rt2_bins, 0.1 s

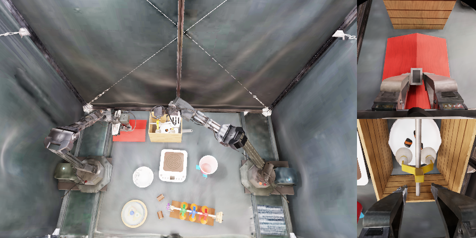R 272 10 160, 1 1 -100, 100 0 1, 32. L 274 297 46, 1 -58 -82, -100 -2 0, 20. Camera -226 7 1233, 43 -1 -90, 2 -100 2

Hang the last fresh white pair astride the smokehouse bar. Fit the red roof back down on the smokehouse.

0 128 127 137 134 129 128 89 127 128 141 128 129 128 231
